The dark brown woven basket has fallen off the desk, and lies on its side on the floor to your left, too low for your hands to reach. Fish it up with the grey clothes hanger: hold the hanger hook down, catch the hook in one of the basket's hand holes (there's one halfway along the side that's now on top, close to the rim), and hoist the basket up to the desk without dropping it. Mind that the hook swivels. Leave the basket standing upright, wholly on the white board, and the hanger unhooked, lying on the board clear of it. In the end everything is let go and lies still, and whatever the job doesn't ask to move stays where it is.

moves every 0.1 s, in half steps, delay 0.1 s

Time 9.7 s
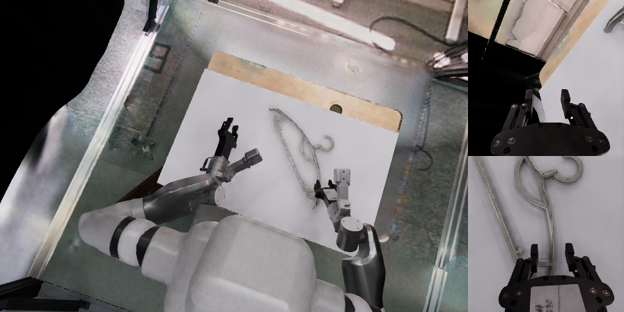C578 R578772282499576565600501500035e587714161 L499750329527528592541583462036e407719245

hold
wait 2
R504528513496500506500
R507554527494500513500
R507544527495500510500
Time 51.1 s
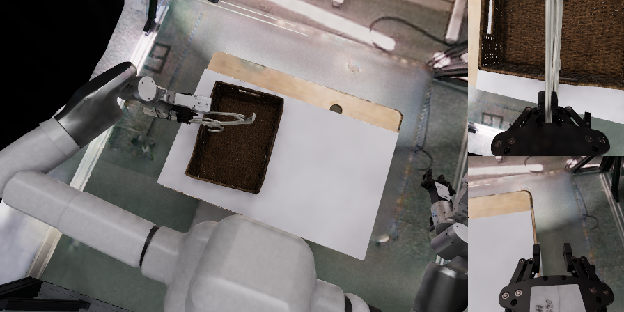C578 R652735284532561572590503457030e602703163 L471735332546588508484517403006e387658272

L548458474
L546436474
L546420479
L531448486
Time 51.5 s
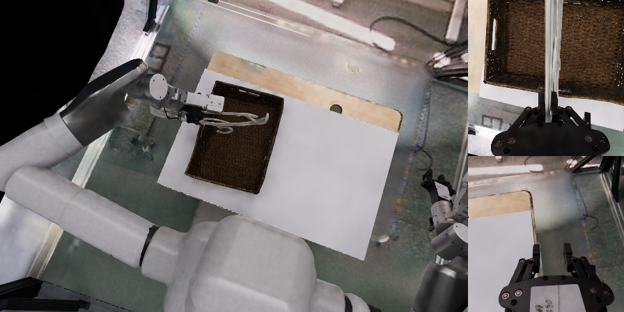C578 R652735284532561572590503457030e602703163 L480725329546589507485516402006e388657275

L513484489
L503506489
L503506489
L503506489
L503506489
L501504491
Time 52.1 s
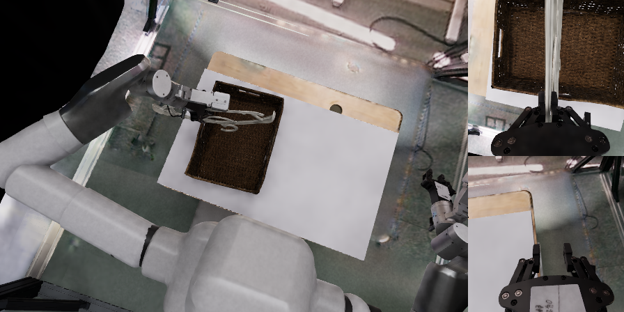C578 R652735284532561572590503457030e602703163 L483720328546588508484517403006e389656276

L501504496
L501502496
hold
hold
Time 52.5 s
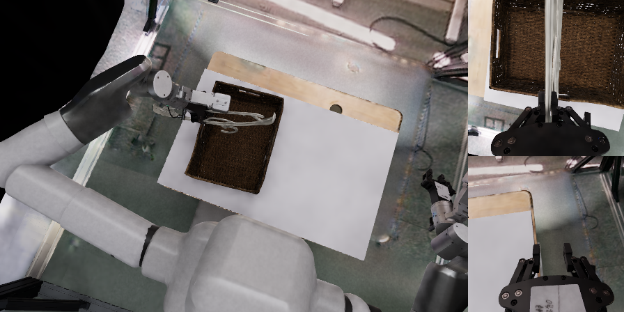C578 R652735284532561572590503457030e602703163 L483720328546589507483516403006e389655276

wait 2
L527492491506508492494
L555484482510516484494
L559484481510518486494
L561488480513518487494
L568490478514520485494
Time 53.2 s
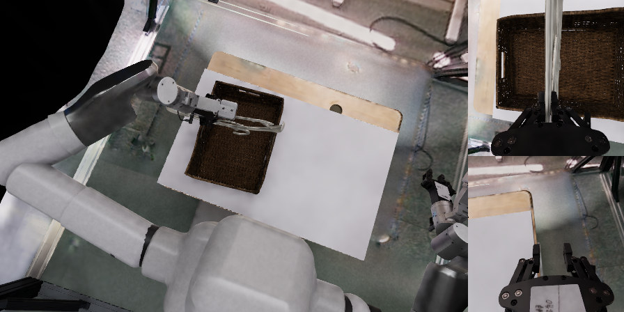C578 R652735284532561572590503457030e602703163 L492718325554584507476524406006e390655277

L561492476513520487494
L560496478513520489494
L567500478515522487494
L562502478513520489494
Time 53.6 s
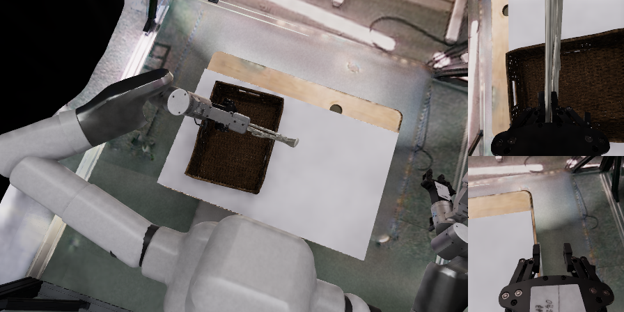C578 R652735284532561572590503457030e602703163 L505717320563578507466535413006e393654281

L562506478514518491494
L568506476516522491494e529510537
L561508476514522491494e528514535
L561512476514520491494
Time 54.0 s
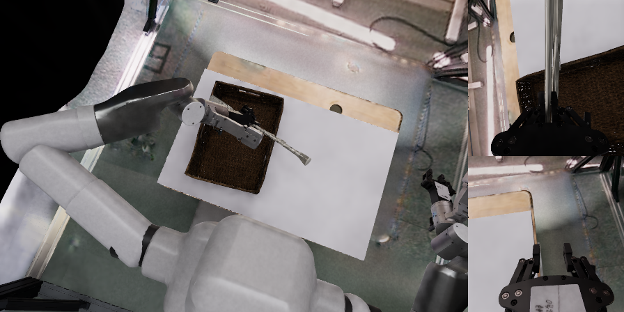C578 R652735284532561572590503457030e602703163 L518718316569572505457546423006e398654288

L567516478516520491494
L562516478515520493494
L560520478515520495494
L565520479516520492494
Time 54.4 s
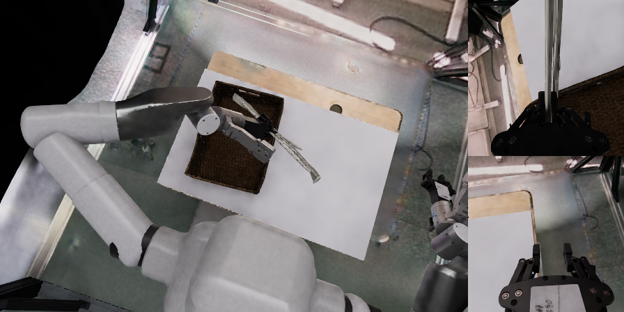C578 R652735284532561572590503457030e602703163 L530720311573568503450557435006e406655295

L560522478515520493494
L558524479515520495494
L563526479518520496494
L560526478515520495494e554526531
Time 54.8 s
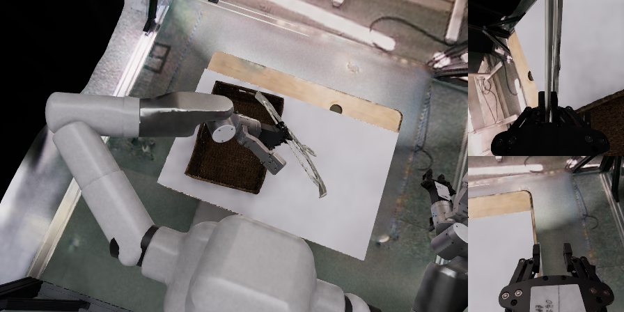C578 R652735284532561572590503457030e602703163 L543724307576565500444566450006e416657302

L560528476513520496494e555530526
L563530479515520495494
L562526478515520495494
L560530478516520497494
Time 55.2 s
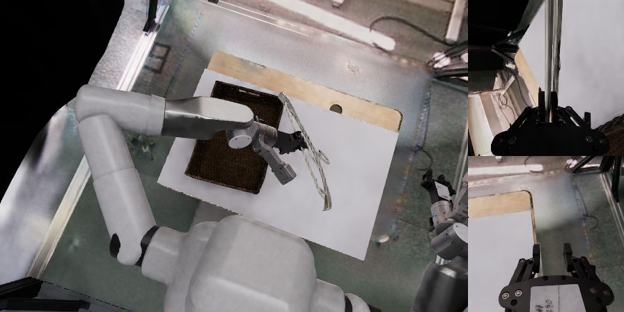C578 R652735284532561572590503457030e602703163 L554730303578562496440573466006e428661308

L563532479518522496494
L558532479516520497494
L557534481516518499494
L561534480516520499494
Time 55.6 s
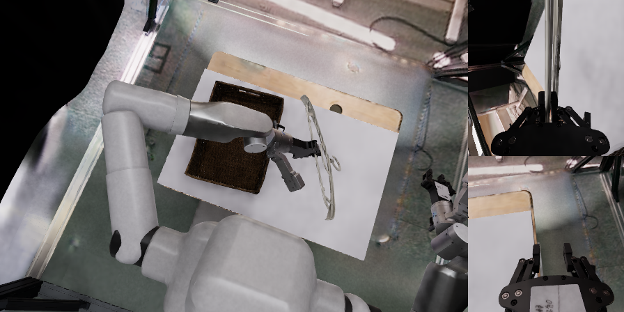C578 R652735284532561572590503457030e602703163 L566736299578562492438577484006e441664311

L558532479516520497494e562526503
L557534481516520497494e563528498
L560536478516520497494
L559534481516520499494
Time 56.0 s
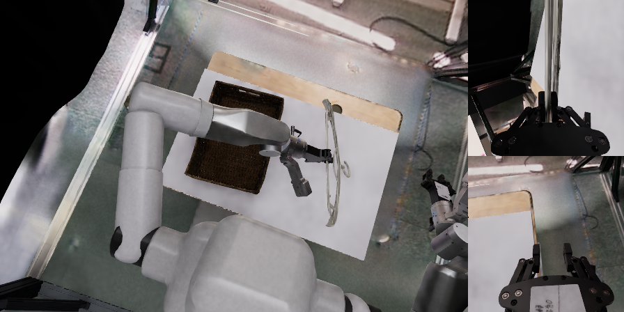C578 R652735284532561572590503457030e602703163 L577743295578562488438578502006e454668311

L553534481515518499494
L551532483516518499494
L536532488510512499494
L521532493506506498494e522530491
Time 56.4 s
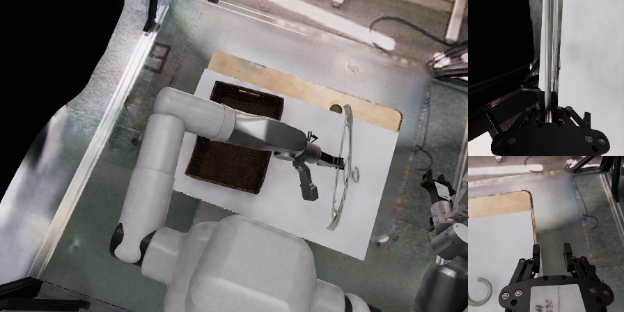C578 R652735284532561572590503457030e602703163 L588749291577563485440578518006e466671309

L497540503503502503494e503532495
L482544504502500506494
L466544513504500511494
L452548520505500515494
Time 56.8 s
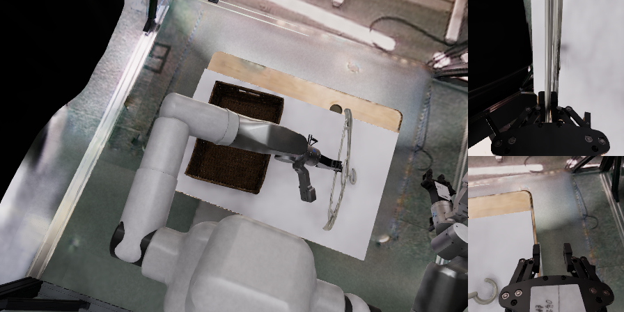C578 R652735284532561572590503457030e602703163 L586757291574565485438576521006e468675308

L446552522507500521494
L446558520509500527494
L454556515509500527494
L463552514508502525494e507514496
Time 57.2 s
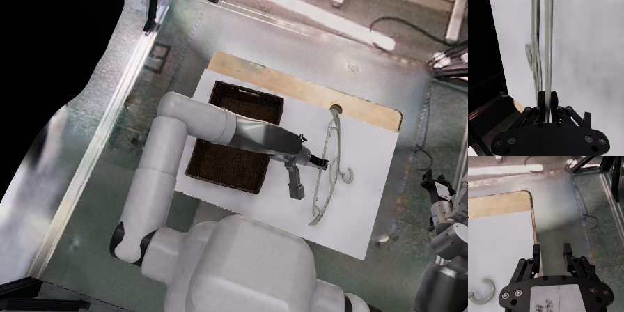C578 R652735284532561572590503457030e602703163 L576768294564576489427564524007e467675309

L477534512508500516494e501518497
L482532508504498513493
L483534506504500513493
L483534506504500513493
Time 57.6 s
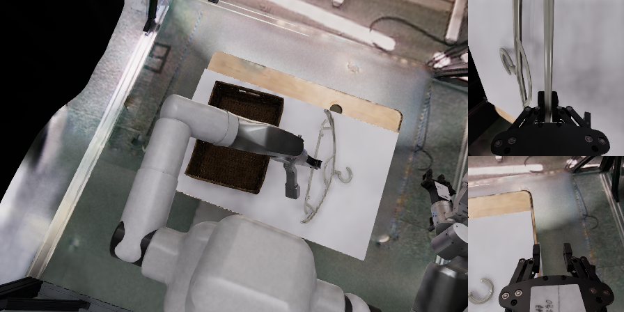C578 R652735284532561572590503457030e602703163 L572775296554584492420554527008e468677308

L487526504504500511493
L489522504503500510492
L491520505502500508492e501520496
L490520503502500506492e496524495
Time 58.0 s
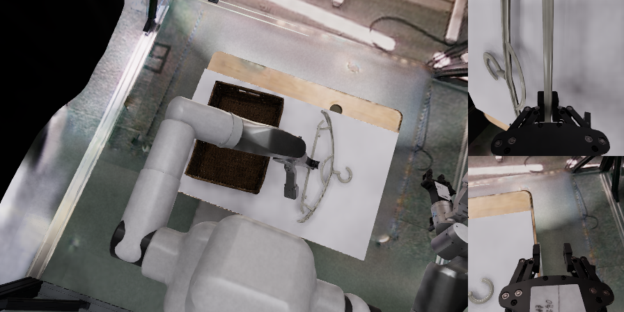C578 R652735284532561572590503457030e602703163 L570779297548587494417548528008e471678307

L492518502500500506492
L493518504502500506492
L493516504502500506492
L492514502
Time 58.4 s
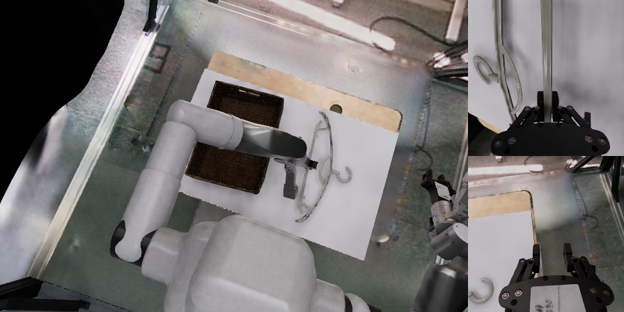C578 R652735284532561572590503457030e602703163 L569782297545589495415545528009e471681306

L496508501e495514497
L496506499e495514497
L497504499
L496502501
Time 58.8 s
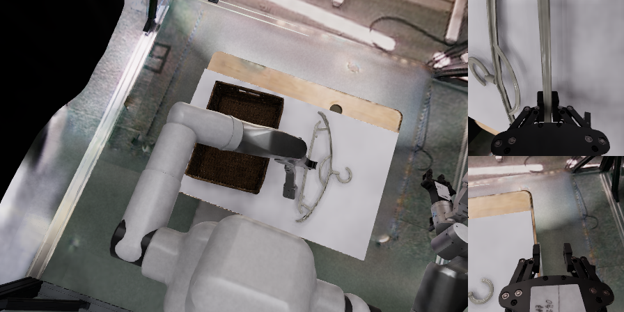C578 R652735284532561572590503457030e602703163 L568783297544590495415544528009e471683306

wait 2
L496512501501500504506
L492520502502500508500
L492512501502500506514
L497496499501500502512
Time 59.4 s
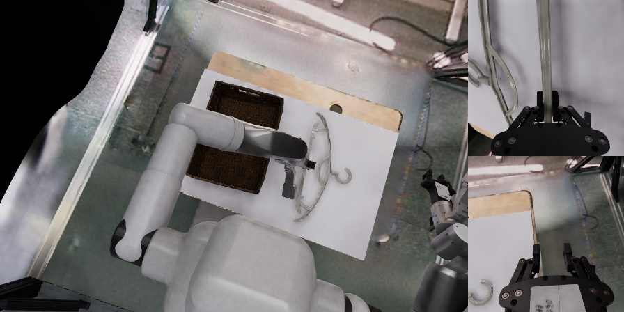C578 R652735284532561572590503457030e602703163 L567786298541591496413541529011e471683305

L494464500500500500512e475494508
L489438504501500497505e461480517
L489406506501498496507
L487390506501500497505
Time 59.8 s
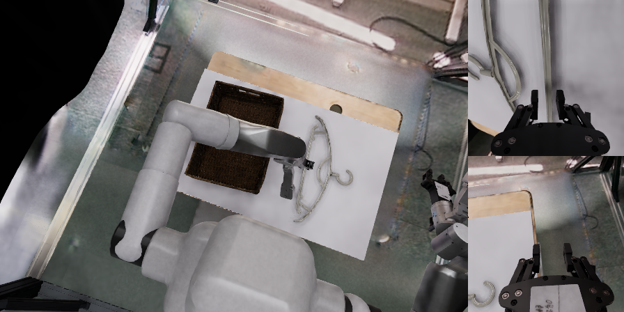C578 R652735284532561572590503457030e602703163 L564779297540592496413539529024e467681307

L494376506501500497510
L498374507501500497508
L502372506501500496512
L502370506501500496508e471450507
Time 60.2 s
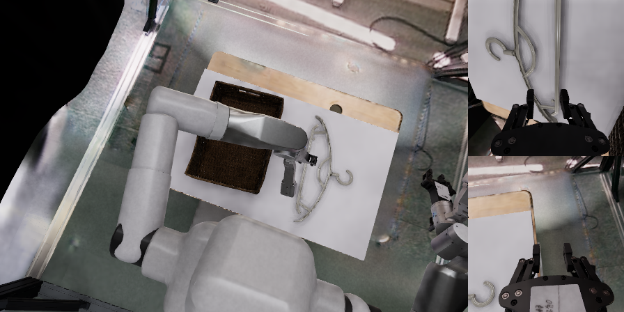C578 R652735284532561572590503457030e602703163 L561757298539592496412539528035e461670310

L503418503501500497505e482474504
L509466501
L504496499
L504496499
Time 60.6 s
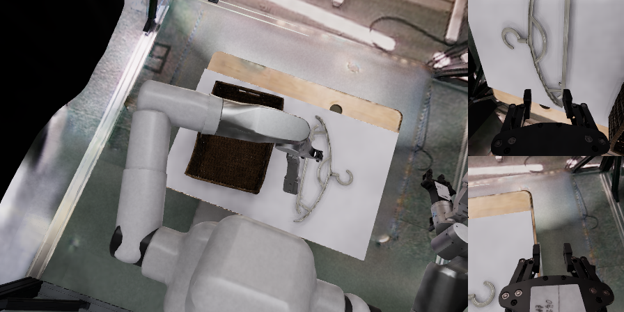C578 R652735284532561572590503457030e602703163 L561744299540592496413539529040e458664311

L504496499
L504496499
L504496499
hold
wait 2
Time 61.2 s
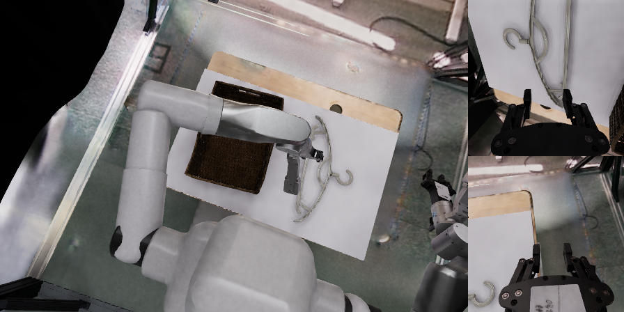C578 R652735284532561572590503457030e602703163 L561744298540591496413540529040e458664311

hold
hold
hold
hold
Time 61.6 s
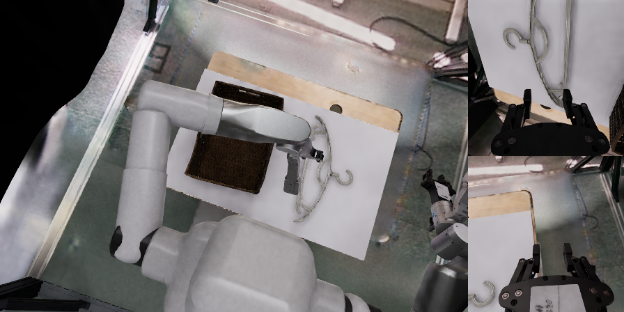C578 R652735284532561572590503457030e602703163 L561744298540591496413540529040e458664311

hold
hold
hold
hold
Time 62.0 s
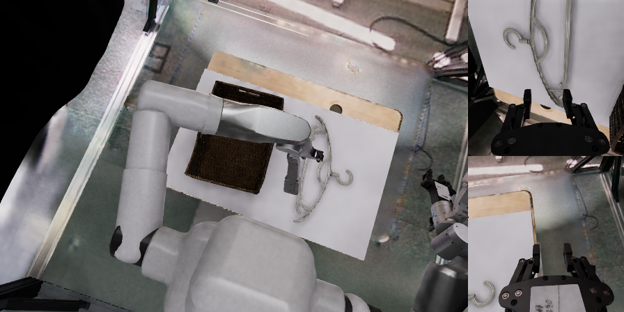C578 R652735284532561572590503457030e602703163 L561744298540591496413540529040e458664311

hold
hold
hold
hold
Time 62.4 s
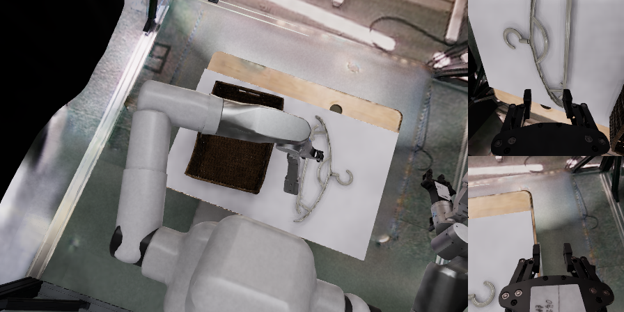C578 R652735284532561572590503457030e602703163 L561744298540591496413540529040e458664311

done
